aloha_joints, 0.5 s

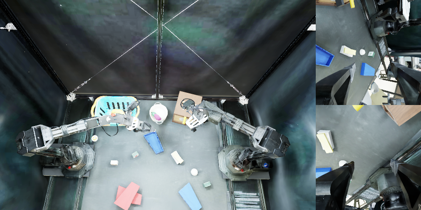R joints -36 -8 16 3 86 18, 157 -223 196, -9 -6 -99, 60 -80 -1, 61. L joints 26 -13 29 -59 27 -5, 108 33 272, -3 -88 -47, -28 -44 85, 62. Camera -222 7 1252, 43 -1 -90, 1 -100 2
[0.458, -0.232, 0.514, -1.022, 0.477, -0.089, 1.00, -0.629, -0.132, 0.285, 0.052, 1.503, 0.307, 0.99]

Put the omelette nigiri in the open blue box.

[0.710, -0.300, 0.391, -0.487, 1.167, -0.031, 1.00, -0.322, 0.176, 0.271, 0.162, 1.284, 0.658, 1.00]
